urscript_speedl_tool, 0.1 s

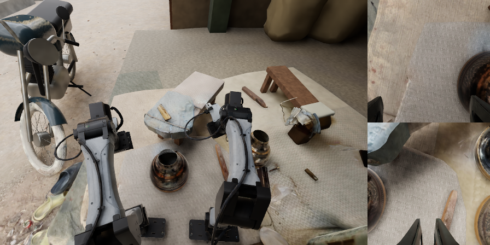R 136 552 457, -19 85 49, 90 -6 44, 14. L -260 537 352, -18 91 38, 93 3 36, 79. Camera 802, 0 74 67, 100 -1 0

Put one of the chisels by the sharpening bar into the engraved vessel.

speedl(in_tool([-0.136, 0.067, -0.002, -0.02, -0.02, 0.07]), a=5) # right
rq_move(220) # right
speedl(in_tool([0.000, 0.000, 0.000, 0.00, 0.00, 0.00]), a=5) # left
rq_move(48) # left
